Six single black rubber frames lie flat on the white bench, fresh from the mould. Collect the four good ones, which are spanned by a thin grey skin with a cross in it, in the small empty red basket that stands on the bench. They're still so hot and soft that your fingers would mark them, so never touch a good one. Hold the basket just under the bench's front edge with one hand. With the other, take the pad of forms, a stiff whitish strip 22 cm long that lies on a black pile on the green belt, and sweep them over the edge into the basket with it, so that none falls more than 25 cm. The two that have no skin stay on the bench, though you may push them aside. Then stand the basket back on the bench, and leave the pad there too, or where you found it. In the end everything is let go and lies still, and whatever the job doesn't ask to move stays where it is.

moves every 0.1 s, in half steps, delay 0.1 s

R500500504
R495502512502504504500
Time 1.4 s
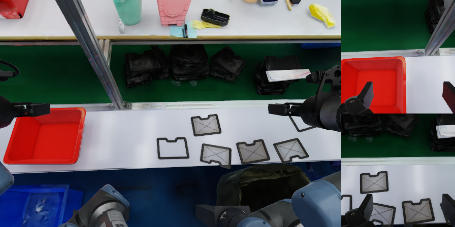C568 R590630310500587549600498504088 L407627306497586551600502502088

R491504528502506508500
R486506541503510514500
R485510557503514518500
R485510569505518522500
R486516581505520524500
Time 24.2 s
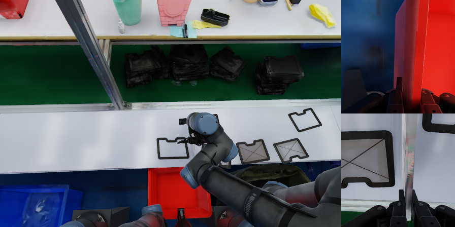C568 R531722333496592538401500489009 L520760227496590543492457590015

R500504500
R500504500
R500506500
R500506500
R500506500
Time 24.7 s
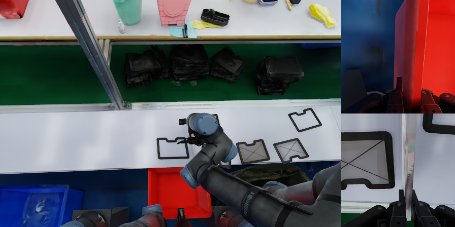C568 R531723333496592538401500489009 L520760227496590543492457590015

R500504500
R500506500
R500506500
R500506500
R500506500
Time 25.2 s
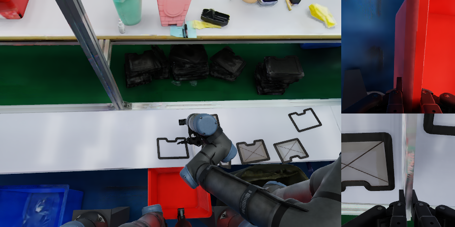C568 R531725333496592538401500489009 L520760227496590543492457590015

hold
R500504500
R500504500
R500506500
R500506500
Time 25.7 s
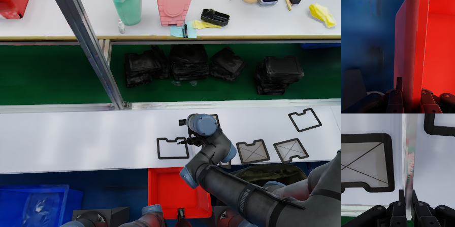C568 R531726333496592538401500489009 L520760227496590543492457590015

R500506500
R502506500
R502506500
R500506500
R500506500
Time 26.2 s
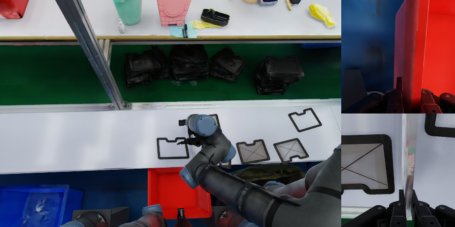C568 R531727333496592538401500489009 L520760227496590543492457590015

R500500500
R500500500
hold
hold
R486502503
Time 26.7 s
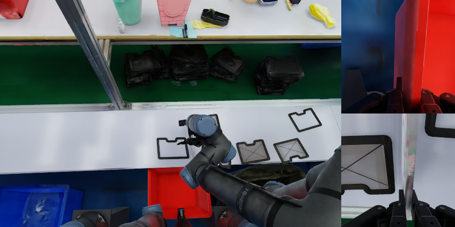C568 R531726333496592538401500489009 L520760227496590543492457590015

R474502503
R476502503
R478500501500502502492
R474500501500504502492
R466500498500506500492
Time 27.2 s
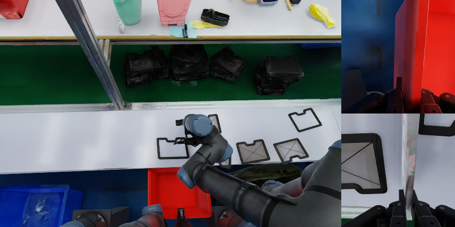C568 R527727333496592538401500490009 L520760227496590543492457590015

R466500498
R466500498500504500492
R466500500500504500492
R466500498500506500492
R472500499
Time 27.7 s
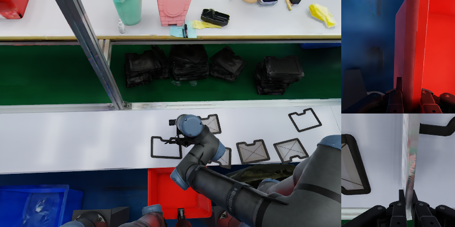C568 R519727333497592538400500493009 L520760227496590543492457590015

R472500499500504500492
R470498501
R466498500500506500492
R466498500
R468500501500506500492
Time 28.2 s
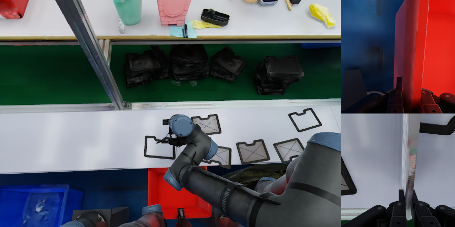C568 R513727333499592539400500497009 L520760227496590543492457590015

R466500500500504500492
R466500500500506500492
R472500501
R472500501500504500492
R470498503
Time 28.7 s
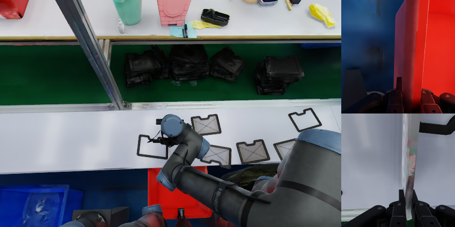C568 R506727333500592539400500501009 L520760227496590543492457590015

R466498502500504500492
R468498503
R466500500500504500492
R466500500
R466500500502504500492
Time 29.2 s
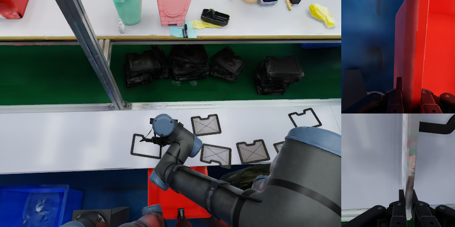C568 R498727333501592539400500503009 L520760227496590543492457590015

R472500501
R474500501
R476500503
R474500503500502500492
R476500501
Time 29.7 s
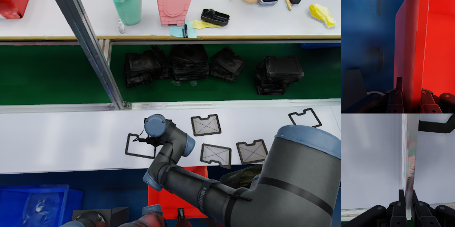C568 R493727333502592539400500505009 L520760227496590543492457590015

R478500501
R486500501
R494470500
R500438500
R498444500
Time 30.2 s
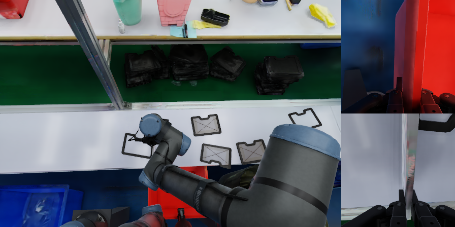C568 R489726333502592539400500506009 L520760227496590543492457590015

R498474502
hold
hold
R514500503
R557498513498500500492
R621498520496498500492
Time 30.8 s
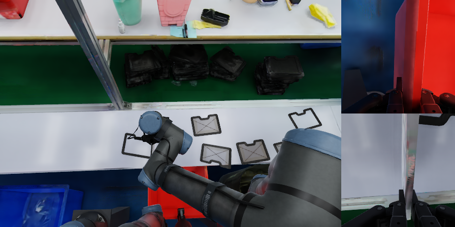C568 R491719334502592539400500506009 L520760227496590543492457590015

R683496522494496502492
R724500508496494502492
R751500487498492502492
R756504460500492500492
R751506435502490502492
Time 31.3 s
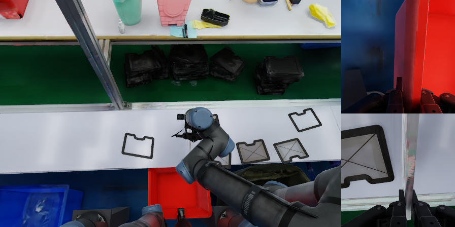C568 R536720335500593537400500501009 L520760227496590543492457590015

R728510416504492500492
R695510405506492500492
R655510405506494498492
R612508419506494500492
R567506447
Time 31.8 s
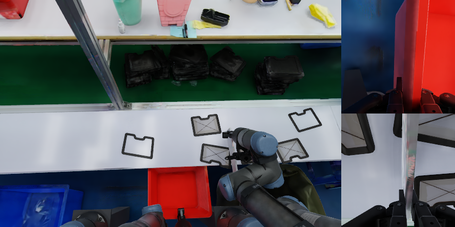C568 R582722315498592540400500495009 L520760227496590543492457590015

R527502477
R506500494
hold
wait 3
R500512500
R500524500
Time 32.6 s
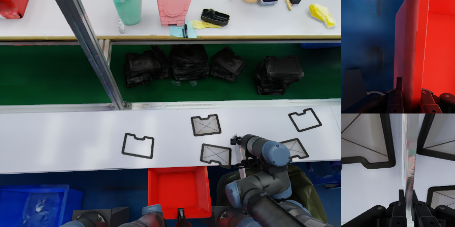C568 R588723311497591541400499494009 L520760227496590543492457590015

R500524500
R500514500
R500508500
R488504499500504498492
R476502499500508498492
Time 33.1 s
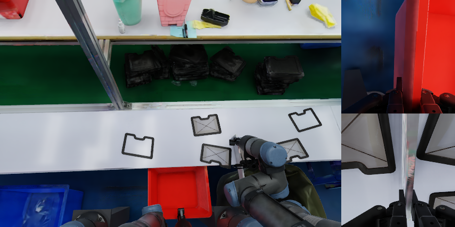C568 R588726311497591541400499494009 L520760227496590543492457590015

R478500501500508500492
R480500501500506500492
R476500501500506500492
R466498500502506500492
R468500501500506500492
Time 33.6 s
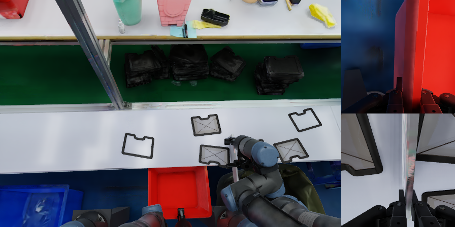C568 R583726311500591541400500500009 L520760227496590543492457590015

R468500501500506500492
R468500503500506500492
R478498501
R480500501
R476500501
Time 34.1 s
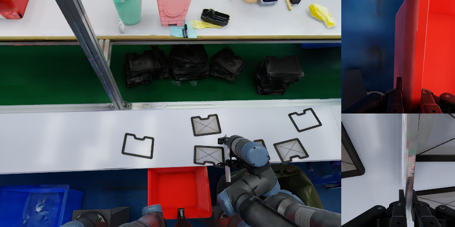C568 R576726311501591541400500504009 L520760227496590543492457590015

R466500500500496500492
R466498502
R466498502
R466500502502498500492
R466500502
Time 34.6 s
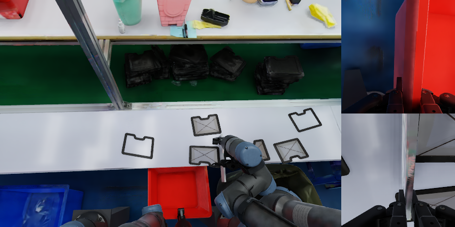C568 R569726311501591541400500502009 L520760227496590543492457590015

R472500503
R472498501500494500492
R470498501500488500492
R464498500500484500492
R464500500500486500492
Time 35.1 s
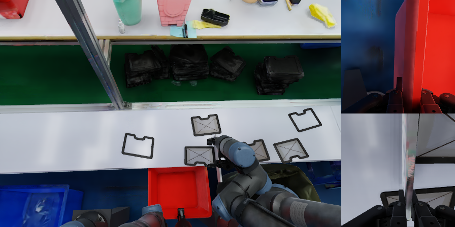C568 R563726311499591541400500497009 L520760227496590543492457590015

R464500500500486500492
R464498502500486500492
R470498503502490500492
R470498501502488502492
R470500501500486502492
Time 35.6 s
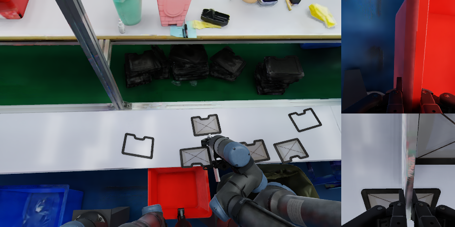C568 R555726311495591541401500487009 L520760227496590543492457590015

R466500498500482500492
R464500500500482500492
R464498500502482500492
R478500501500488500492
R476498501500490500492
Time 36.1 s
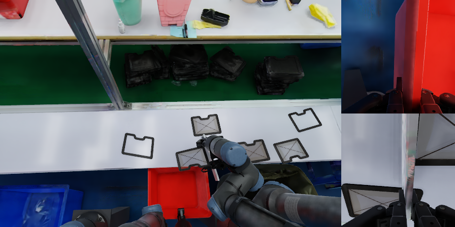C568 R549727310489591540403500475009 L520760227496590543492457590015

R472498501500488500492
R464500500500484500492
R464500500502482500492
R464500500500484500492
R464498498500486500492
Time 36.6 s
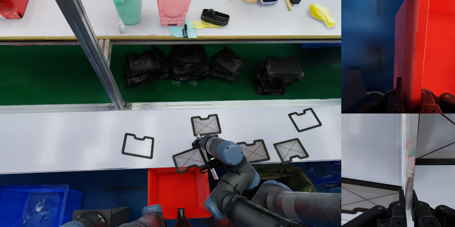C568 R542727310485591539407500463009 L520760227496590543492457590015

R466498496500490502492
R466500494500490502492
R464498496500490500492
R464498496500490500492
R466498494502492500492
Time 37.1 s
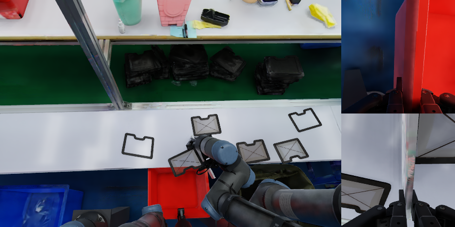C568 R534726309481591537410500456009 L520760227496590543492457590015

R466500494502492500492
R472500497500492500492
R472500495
R470500493
R466500488
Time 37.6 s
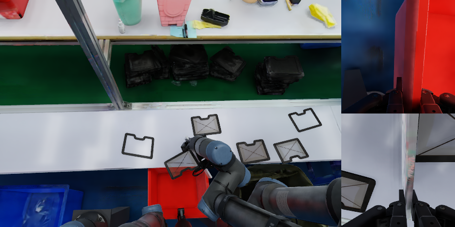C568 R529726308479591536413500451009 L520760227496590543492457590015

R468500491502498500492
R468498489
R466498490
R466500488
R472500493
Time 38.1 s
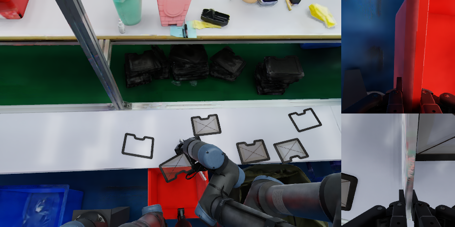C568 R521726305479591537414500450009 L520760227496590543492457590015

R474500491
R472498489
R469498487
R469498487
R468498489
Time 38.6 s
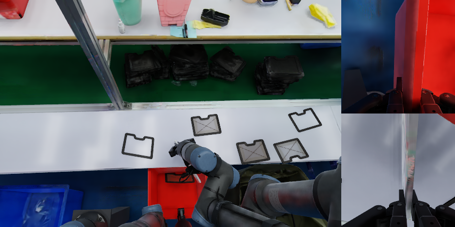C568 R514726302479591537414500450009 L520760227496590543492457590015

R469500487
R470500489
R474500489
R476500491
R478500491500498500492
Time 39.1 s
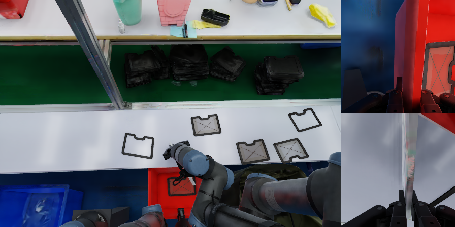C568 R508726300479591537414500450009 L520760227496590543492457590015

R478500491
R486498493
R492470498
R498438500
R496446502
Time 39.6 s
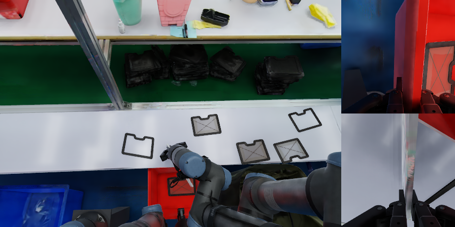C568 R506724298479591536414500449009 L520760227496590543492457590015

R498476500
hold
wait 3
R498500502
R498500506500496498492
R500502510498492496492
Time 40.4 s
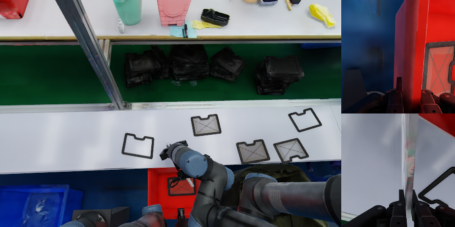C568 R505719298479591536414500449009 L520760227496590543492457590015

R501504516496488494492
R501506520494484492492
R501506526494480492492
R503506532492476492492
R506508538492472492492
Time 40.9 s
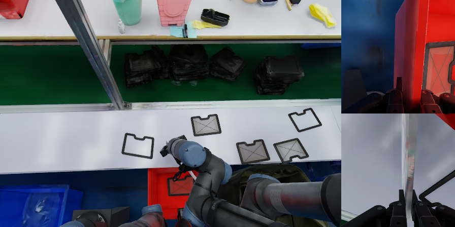C568 R505720302479593531421503439009 L520760227496590543492457590015

R506508544490470492492
R508508548492468492492
R512508553490466494492
R515508557492464496492
R519508561492464500492
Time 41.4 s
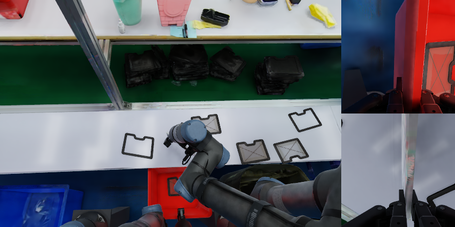C568 R507722313479596519439502421009 L520760227496590543492457590015

R521506563494464502492
R527506565494464506492
R529504567496464508492
R533504570498464508492
R537502568500466510492
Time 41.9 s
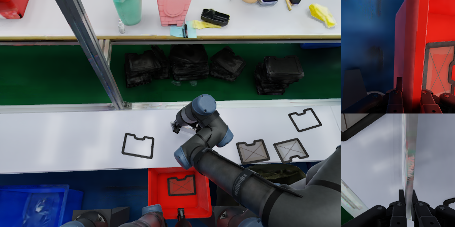C568 R512723328471596508464497407009 L520760227496590543492457590015

R539502566500468510492
R541500562501470512492
R541500560503472512492
R542500554505476512492
R538500548505480512492
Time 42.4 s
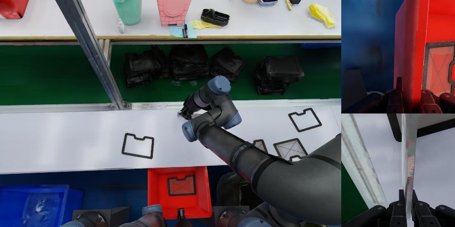C568 R521723342462593501489496401009 L520760227496590543492457590015

R534500542506484510492
R530500533504486508492
R523500525504490506492
R513500515502494504492
R506500506
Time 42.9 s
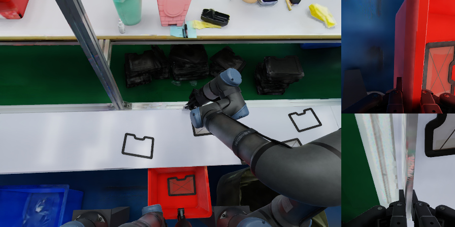C568 R528722350456590500500500400009 L520760227496590543492457590015

hold
hold
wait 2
R500512500
R500526500
R500524500
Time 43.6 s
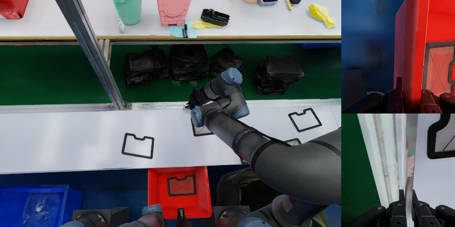C568 R528723351455589499501500400009 L520760227496590543492457590015

R500516498
R500508498
R498506494500512500492
R494504490500526500492
R493500486500534500492
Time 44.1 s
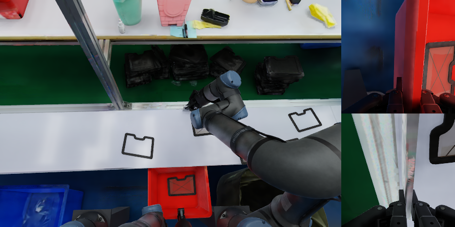C568 R528727351455589501496500400009 L520760227496590543492457590015

R491498486500534500492
R491498482500534500492
R489500479500538500492
R489498475500540500492
R487498473500542500492
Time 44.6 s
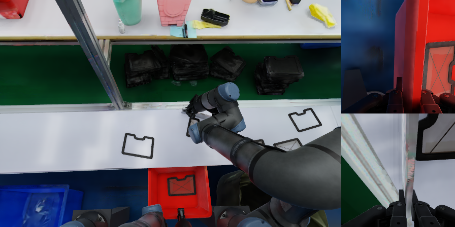C568 R526727347457589514468500405009 L520760227496590543492457590015

R491498482500526500492
R491498482502524500492
R491498480502524500492
R489498475500528500492
R489498475500522500492
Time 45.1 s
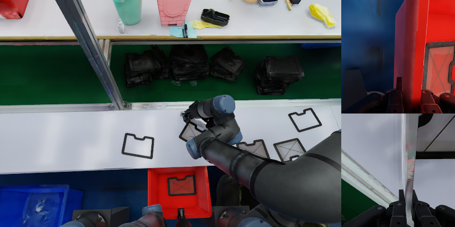C568 R524727342462589524446500416009 L520760227496590543492457590015

R487498473500520500492
R485498469502518502492
R487498469500520502492
R493500480500512500492
R491498482500508500492
